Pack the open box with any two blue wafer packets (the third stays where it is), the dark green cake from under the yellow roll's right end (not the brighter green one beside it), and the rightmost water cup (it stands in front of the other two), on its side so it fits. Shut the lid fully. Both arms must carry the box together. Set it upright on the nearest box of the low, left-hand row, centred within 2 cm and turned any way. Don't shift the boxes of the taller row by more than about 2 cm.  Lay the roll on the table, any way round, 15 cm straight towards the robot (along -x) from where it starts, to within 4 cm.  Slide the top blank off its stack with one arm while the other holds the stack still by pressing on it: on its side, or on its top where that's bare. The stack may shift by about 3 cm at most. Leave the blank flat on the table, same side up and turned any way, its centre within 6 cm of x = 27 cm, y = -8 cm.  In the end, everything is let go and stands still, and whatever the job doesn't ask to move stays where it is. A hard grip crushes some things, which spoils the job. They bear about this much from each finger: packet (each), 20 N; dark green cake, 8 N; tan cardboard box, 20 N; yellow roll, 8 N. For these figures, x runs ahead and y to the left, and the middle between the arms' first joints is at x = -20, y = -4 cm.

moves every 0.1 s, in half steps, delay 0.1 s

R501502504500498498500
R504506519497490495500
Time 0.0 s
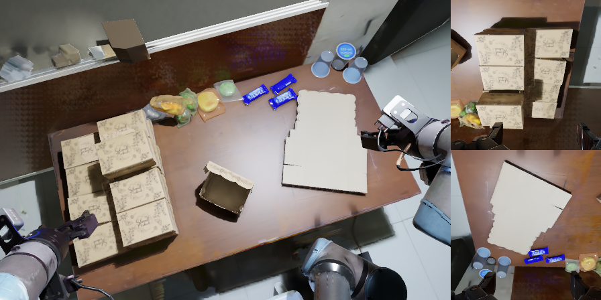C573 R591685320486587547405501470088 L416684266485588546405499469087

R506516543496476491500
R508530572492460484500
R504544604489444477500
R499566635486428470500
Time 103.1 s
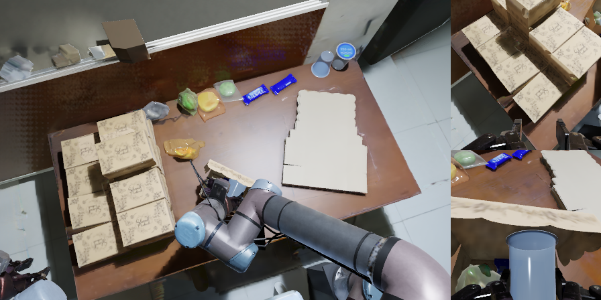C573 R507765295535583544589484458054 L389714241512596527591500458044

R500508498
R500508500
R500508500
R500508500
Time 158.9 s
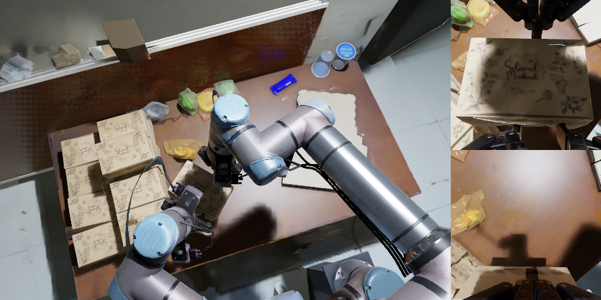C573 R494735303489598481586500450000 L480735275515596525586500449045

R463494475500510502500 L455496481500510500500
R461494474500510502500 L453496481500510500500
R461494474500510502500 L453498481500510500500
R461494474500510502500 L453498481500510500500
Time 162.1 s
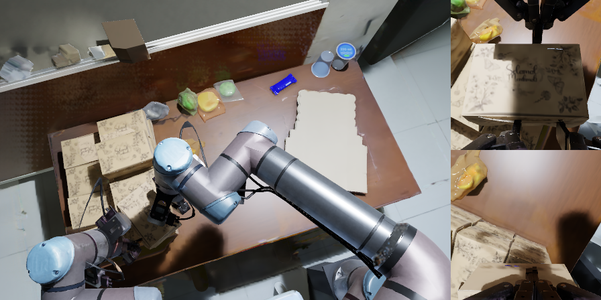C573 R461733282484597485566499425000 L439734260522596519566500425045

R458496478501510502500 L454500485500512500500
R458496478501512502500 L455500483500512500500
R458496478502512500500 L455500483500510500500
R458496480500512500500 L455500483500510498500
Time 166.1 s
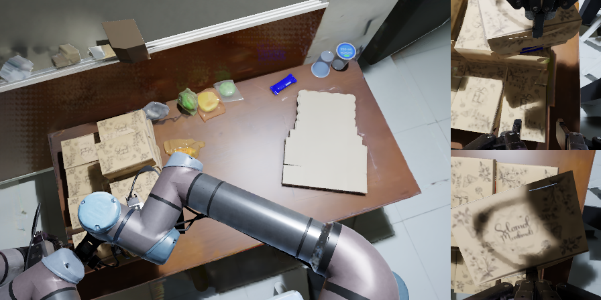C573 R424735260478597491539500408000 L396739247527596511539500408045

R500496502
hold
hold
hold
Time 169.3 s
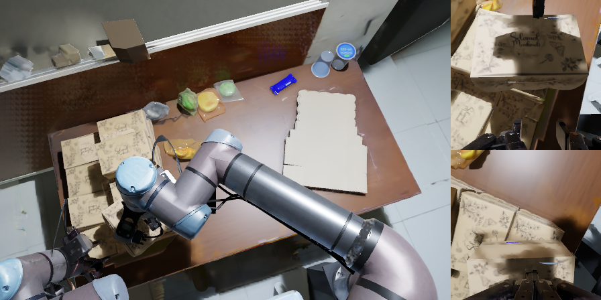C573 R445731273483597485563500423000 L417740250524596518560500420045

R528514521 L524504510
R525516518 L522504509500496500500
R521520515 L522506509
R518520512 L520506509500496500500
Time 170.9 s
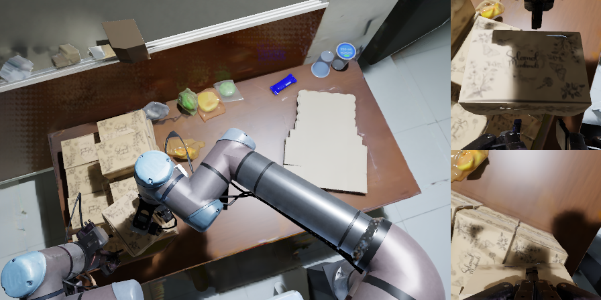C573 R451738278483597486564500423000 L425741254522596519564500423045

R497512495 L505502503
R497510495 L505504503
R497510495 L505504503
R497510495 L505504503
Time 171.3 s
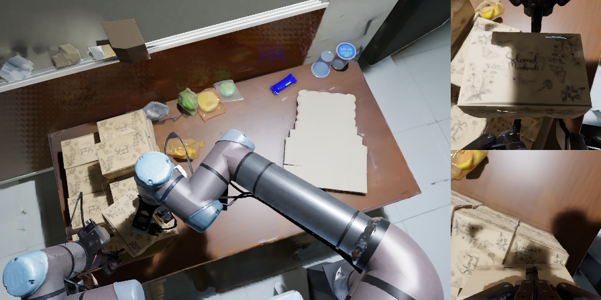C573 R451739277483597486564500423000 L426741254522596519564500423045

R497510495 L505502503
R497510495 L505502503
R497510495 L505502503
R497510495 L505502503
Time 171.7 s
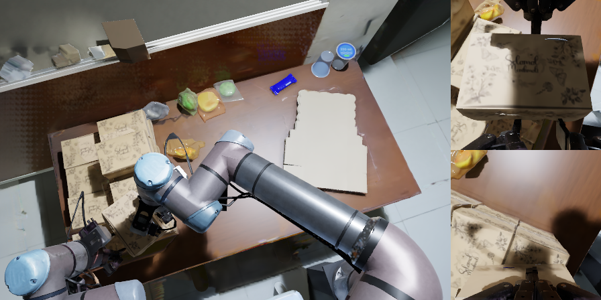C573 R451740277483597486564500423000 L426742255522596519564500423045

R497510495 L503502503
R497508495 L501502502
R499506496
R499504496
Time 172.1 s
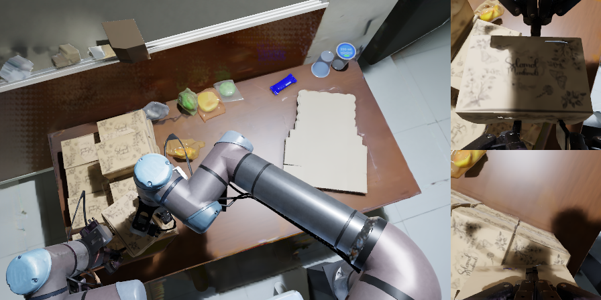C573 R450741277483597486564500423000 L427742255522596519564500423045

R499504496
R499504498
R499502498
hold
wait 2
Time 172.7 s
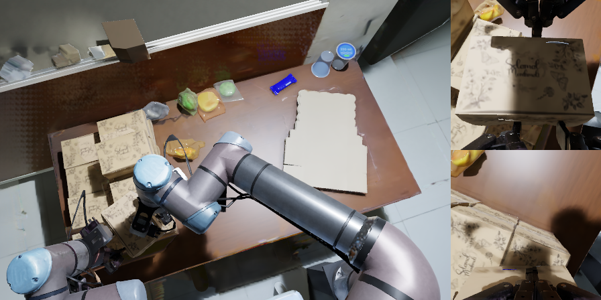C573 R450741276483597485564500423000 L427742255522596519564500423045

hold
L502500500
R498498500 L503500503
L503500503
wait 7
R499500498
L502500500
R491486494 L494486499
R482472490500502500500 L485472494500502498500
R477470486500504500500 L479470493500504498500
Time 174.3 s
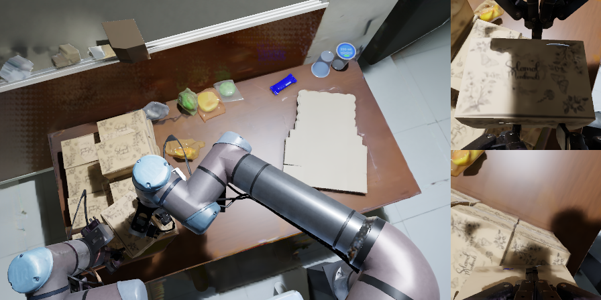C573 R450741276483597486564500423000 L427742255522596519564500423045

R475472486 L475470492
R475480486500506500500 L477476493500506498500
R477484486 L477480495
R478488487 L479484495
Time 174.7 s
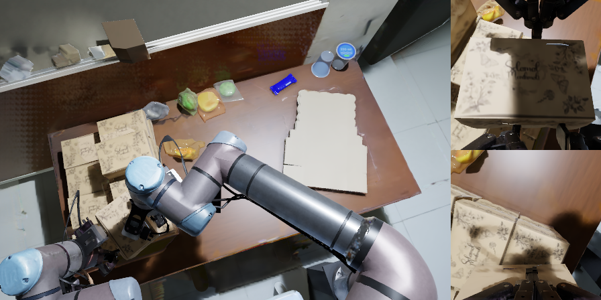C573 R447738275483598486563500422000 L424739254523596518563500422045

R480490487 L482486496
R482492490500502502500 L484490496500504500500
R484496490 L484492496
R486496490500502500500 L486494497
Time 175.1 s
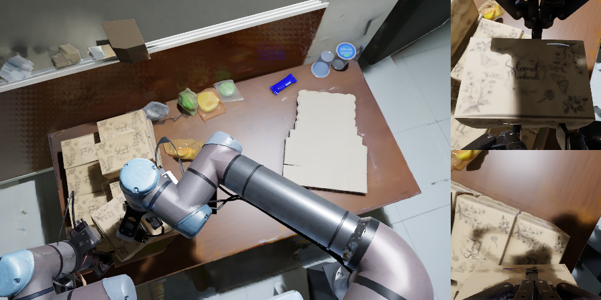C573 R445736274483598486562500421000 L421738254523596518562500421045

R486498490 L486494497
R486498490500504500500 L488496497500504498500
R488498491 L490496498
R489498493 L492496498
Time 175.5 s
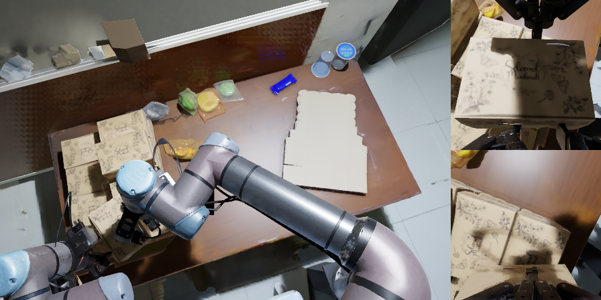C573 R443736273483598487561500421000 L420737253523596517561500421045

R489498493 L492496498
R489498493 L494496499
R491498494 L494496499
R491498494 L494496499
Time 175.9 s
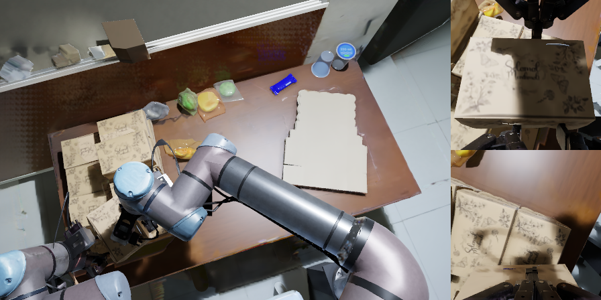C573 R442736272483598487560500420000 L418737253523596517560500420045

R491498494 L494496499
R491498494498502501500 L494496499502502500500
R491500494 L494496499
R491500494 L494496499
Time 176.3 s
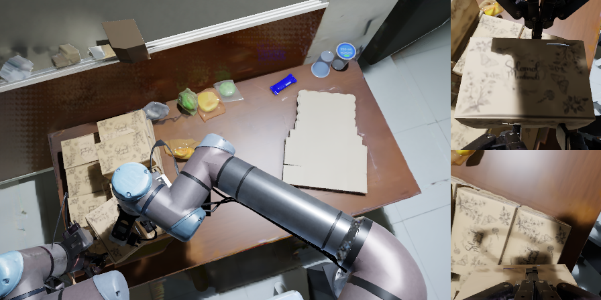C573 R441736272483598487560500420000 L418737252523596517560500420045

R489500493 L492496498
R491498494 L494496499
R491498494 L496496499
R495498495 L498496500
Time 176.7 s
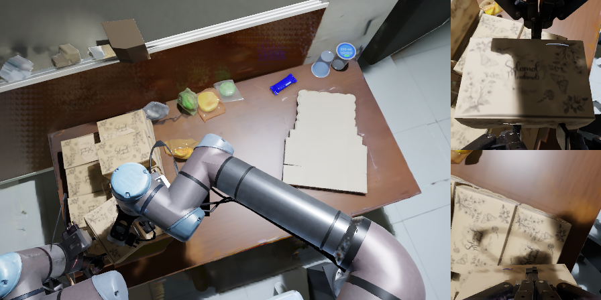C573 R440736271482598487559500419000 L417737252523596517559500420045

R495498495
R497498495
R497498497
R497498497
R497498497
R497500497
R497500497
R497500497
R497498495
R497498497
R497498497
R497498497
R497498495
R497498495
R499498496
R488498491500502500500 L490498498500504498500
R477500486500504500500 L479498495500506498500
R467500482500506500500 L467498492500508498500
R462500479500508500500 L462498489500508498500
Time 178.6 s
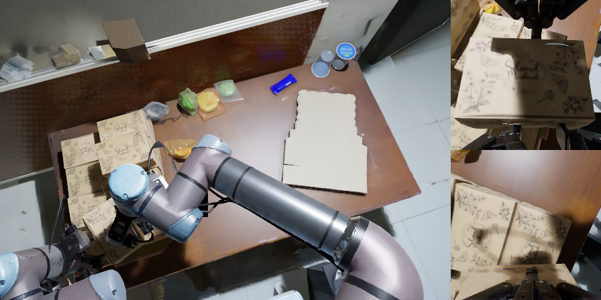C573 R439736271482598487559500419000 L415737252523596517559500419045

R460500478500508500500 L460498488500508498500
R458500476500508502500 L458498488500508498500
R456500475500508502500 L456498488500508500500
R456500475500508502500 L456498488500508500500
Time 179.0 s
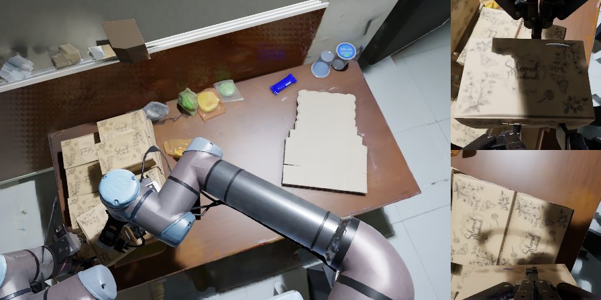C573 R435736268482598487556500417000 L410737250524596516556500417045

R455500475500508502500 L454498485500508500500
R456500477500508500500 L456498486500508500500
R456502477500508500500 L456500486500508498500
R456504477500508500500 L456502486500508498500
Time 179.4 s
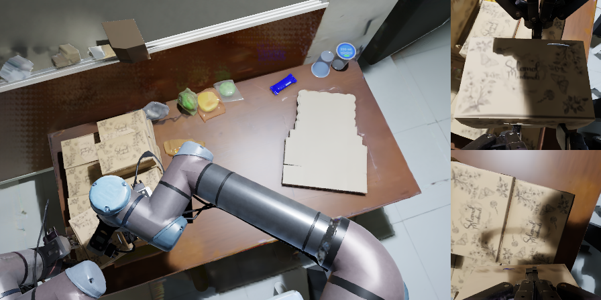C573 R430736266481598488553500415000 L404737248524596515553500415045

R456506475500508500500 L456504486500510498500
R456506475500508502500 L458506488500508498500
R460506478500506502500 L462506489500508498500
R463512481 L465510490500506498500
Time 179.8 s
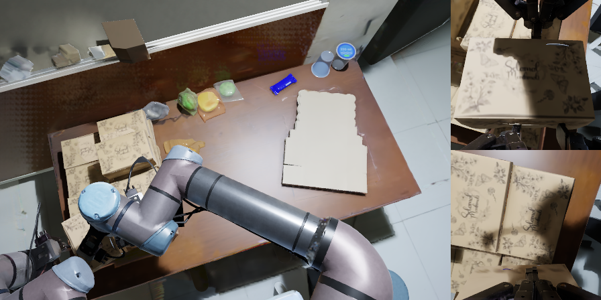C573 R425737263481598489550500413000 L399738247525596514550500413045

R467514484500504502500 L469514491500506498500
R471518485 L473516492
R473518485500504500500 L477518493502506500500
R476518488 L479516495
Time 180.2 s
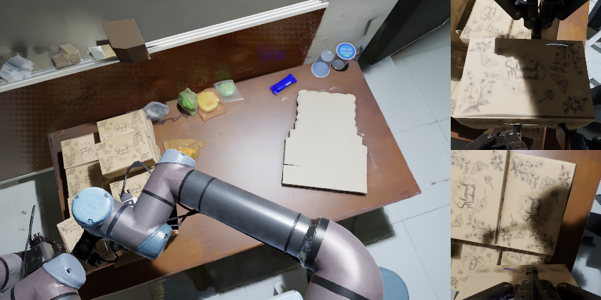C573 R421739261481598489548500412000 L395740245526596513548499412045

R478518489500504500500 L481516495
R482518490 L487518495
R485518492 L491518496
R489516493 L495518497
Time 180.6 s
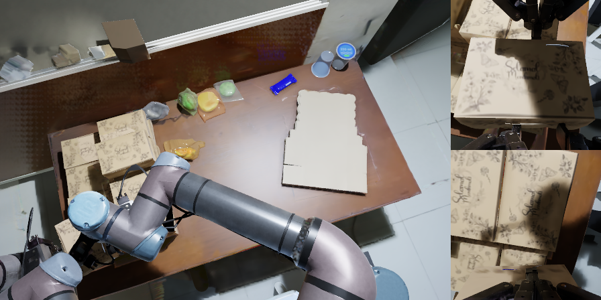C573 R419741260481598489547499412000 L392742245525596514547500412045

R491516496 L496518499
R493514496 L498516500
R495514497 L500516500
R495514495 L500514498
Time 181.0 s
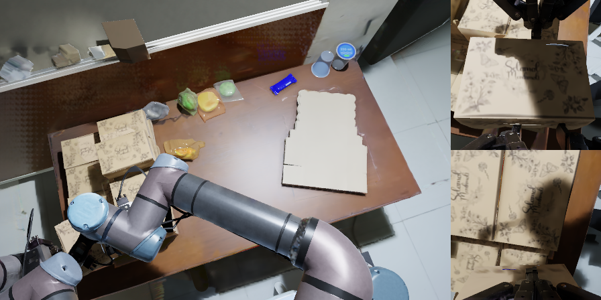C573 R418743260481598490546500411000 L391744245525596514546501411045

R497514495 L500512498500502498500
R497512495 L500512498
R497512495 L502510499
R497510497 L502510500
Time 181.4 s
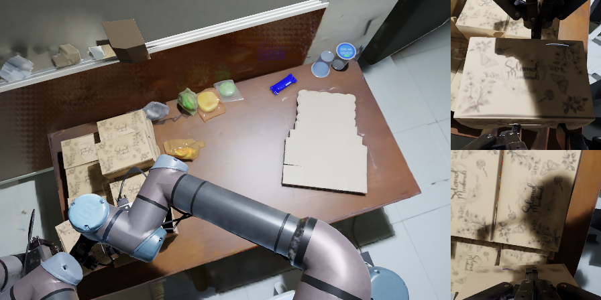C573 R418745260481598490546500411000 L391745244525596514546500411045

R497510497 L502508500
R497510497 L502508500
R497510497 L502508500
R497510495 L502508499
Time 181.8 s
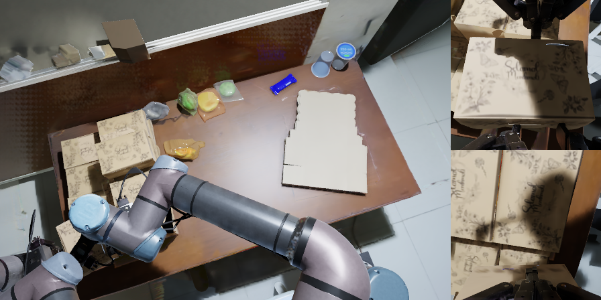C573 R417746260481598490546500411000 L391746244525596514546500411045

R497510495 L502508499
R497510495 L502508499
R497510497500502502500 L502508500
R497510497 L502508500
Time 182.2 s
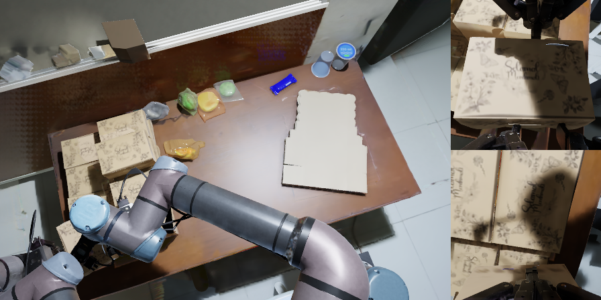C573 R417747259481598490546500411000 L391747244525596514546500411045

R497506497 L502506500
R497504497 L504504501
R499502498 L504502499
R499502498 L504500499
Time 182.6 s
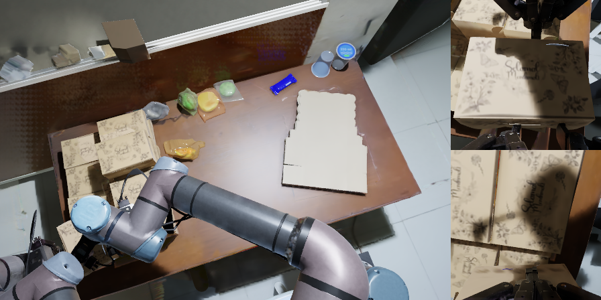C573 R417747259480598490546500411000 L391748244525596514546501411045

R499502498 L504500499
R499500498
R499500498
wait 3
R499508498 L502508499
R499516498 L502516500
R499524498 L502524500
R499528498 L502528500
R499528498 L502528500
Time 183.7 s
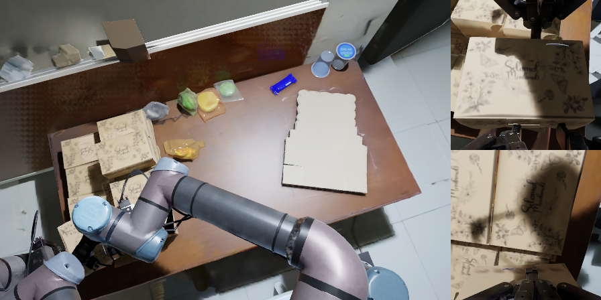C573 R417749259480597490545500411000 L391750244525596514546500411045

R499528498 L504526499
R499524498 L504522499
R499522498 L504518499
R499520498 L504518499
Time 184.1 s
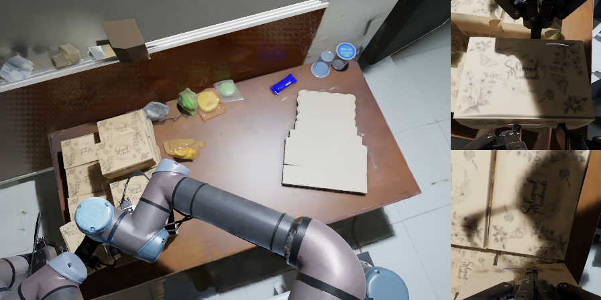C573 R417752259480598490545500411000 L391753244525596514546501411045

R499518498 L502516500
R499516498 L502516500
R499516498 L502514500
R499514498 L502514500
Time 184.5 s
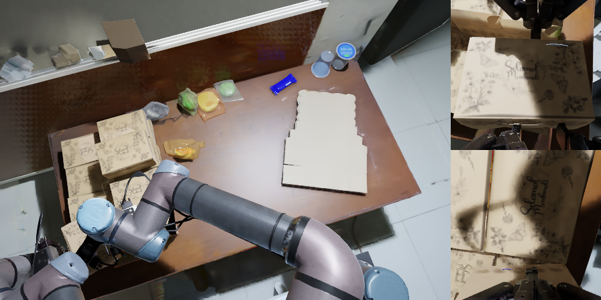C573 R417754259480598490545500411000 L391755244525596514546501411045

R499514498 L504512499
R499512498 L504510499
R499510498 L504510499
R499510498 L504508499
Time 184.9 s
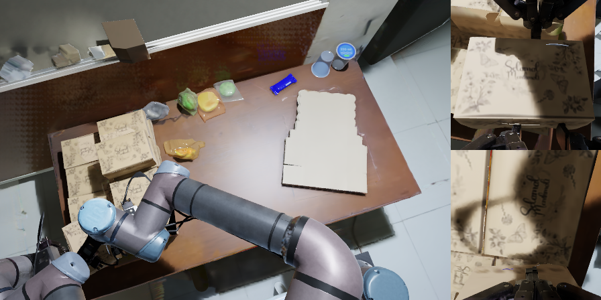C573 R417756259480598490545500411000 L391756244525596514546501411045

R499510498 L504508501
R499510498 L504508501
R499510498 L502508500
R499510498 L502508500
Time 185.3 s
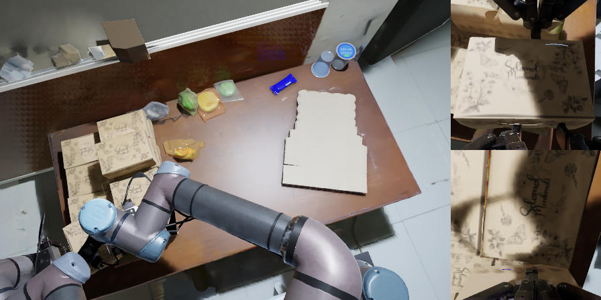C573 R417757259480598490545500411000 L391757244525596514546501411045

R499510498 L504508501
R499510498 L504508499
R499510498 L504510499
R499508498 L504508499
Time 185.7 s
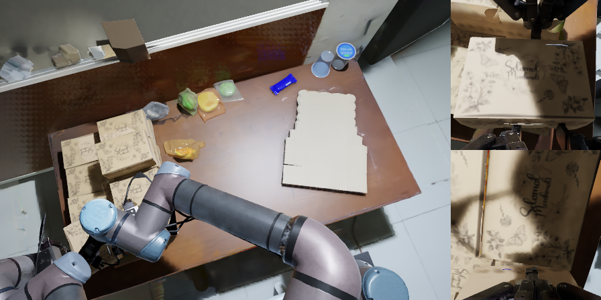C573 R417758259480597490545500411000 L390758244525596514546501411045

R499506498 L504508499
R499504496 L504506499
R499504496 L504504499
R499502496 L504502499
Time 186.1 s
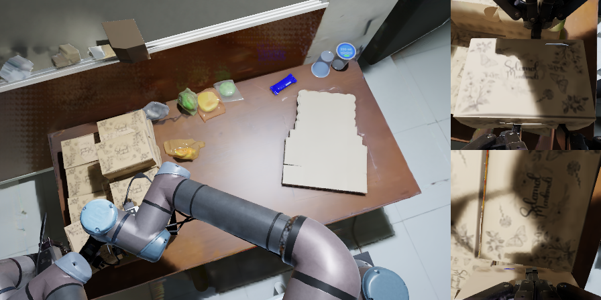C573 R417758259480597490545500411000 L390759244525596514546501411045

R499502496 L504502499
R501502496 L504502499
R501502496 L504502499
R501502496 L504502499
R502500499 L495500495
R506498499 L488496491
R506494499 L484486488
R506488499 L480474489
R504482501 L478464489
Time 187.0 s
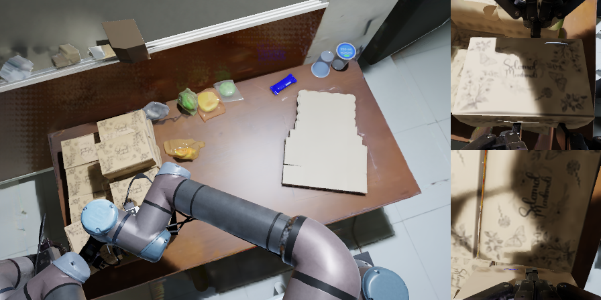C573 R417759259480597490546500411000 L390759244526596514546500411045

R504482501 L478458489
R504480501 L478454489
R501476502 L480452489
R501476502 L480452489
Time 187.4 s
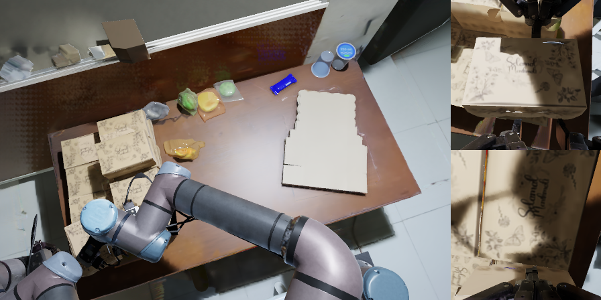C573 R418757259480597489546500411000 L387755242526596514546500411045

R501480502 L484462490
R501480502 L484462490
R501480502 L482462490
R500480502 L480458489
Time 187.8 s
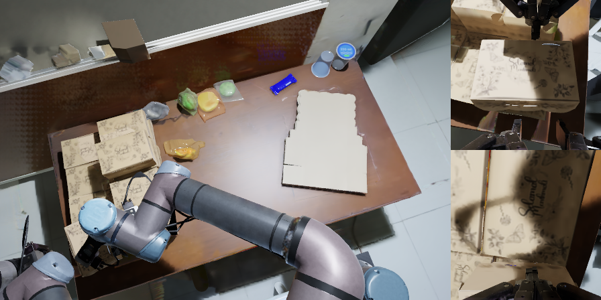C573 R418755259480597489546500411000 L385750241526596514546500411045

R500480502 L480456489
R500478502 L478454489
R500478502 L478452489
R500478502 L478452489
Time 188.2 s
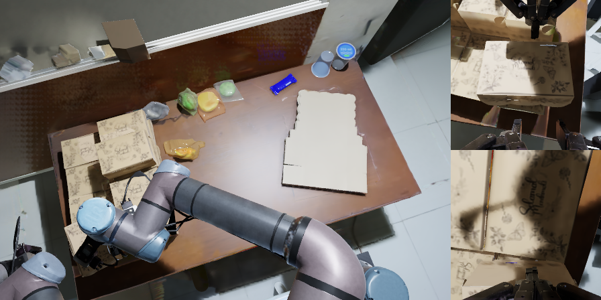C573 R417753259480597489546500411000 L383745240526596514546500411045

R500482500 L482462490
R498482500 L484462490
R496484499 L484460490
R494484499 L482458488
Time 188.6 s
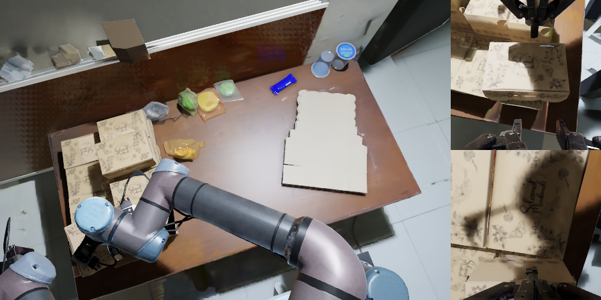C573 R417751259480597490546500411000 L381740239526596514546500411045

R492484498 L482454488
R490484498 L482454488
R490486498 L482452488
R490488498 L482452488500498500500
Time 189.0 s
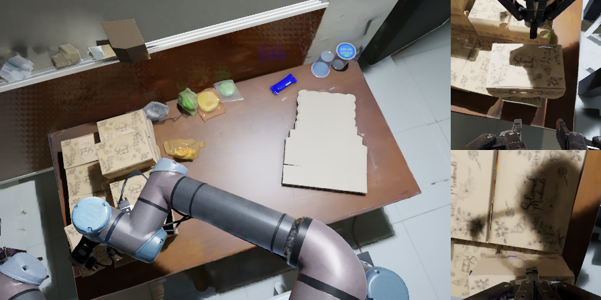C573 R416749259480597490546500411000 L379735238526596514546500411045

R486492497 L485452486500496500519
R484494498 L487450485500496500519
R480496497 L489450485500494500519
R480496497 L491448486500494500519
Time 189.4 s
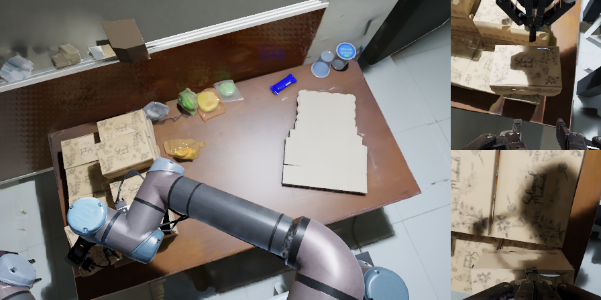C573 R414748259480597490546500411000 L377730237526596514547500412050

R478496497 L491448486500494500508
R479496495 L493448486500494500500
R479496495 L493450486500494500500
R479498495 L497452485500494500500
